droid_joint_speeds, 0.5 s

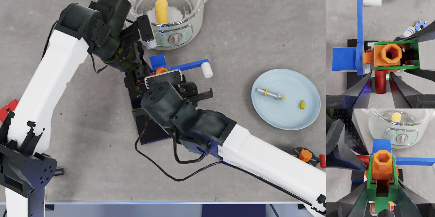R joints 54 93 82 -33 33 25, 343 -9 224, 77 14 -62, 22 -97 5, 34. L joints -27 121 134 -83 25 46, 377 30 227, 4 -52 -85, -98 -20 7, 23. Camera 2 6 878, 41 -1 -91, -2 -100 0

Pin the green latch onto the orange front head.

[0.00, 0.00, 0.00, 0.00, -0.02, -0.01, 1.00, 0.02, -0.02, 0.08, -0.07, -0.01, 0.01, 0.75]
